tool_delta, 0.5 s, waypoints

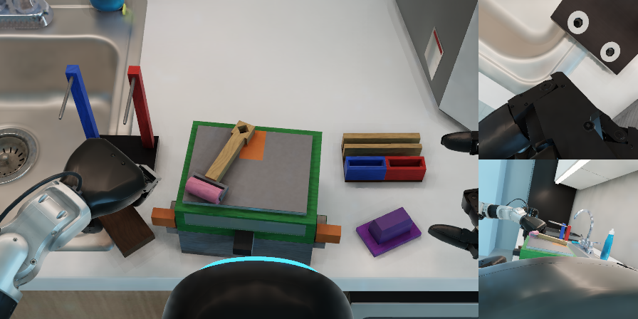R 214 618 425, -96 -15 25, 28 -23 93, 96, tips -43 24 119, -49 133 115, -61 44 48. L -165 716 445, 1 100 1, 80 -1 59, 42, tips 40 62 123, 43 112 118, 60 45 48. Camera 757, -1 81 59, 100 2 0

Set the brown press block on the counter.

R500500500 L516517518505500489486i500500500
